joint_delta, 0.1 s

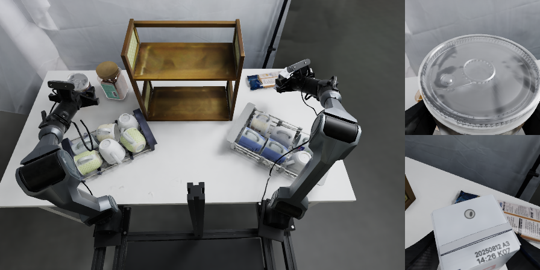R joints -7 111 -77 68 38 -99, 504 -380 181, 77 31 -56, 41 -91 5, 55. L joints 25 88 -49 67 -29 -46, 428 415 224, 94 0 -33, -5 -99 -13, 70. Camera -162 -22 900, 49 -2 -87, -2 -100 0

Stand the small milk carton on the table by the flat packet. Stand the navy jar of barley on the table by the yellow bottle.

R473582422488545484460 L567576439567429464459
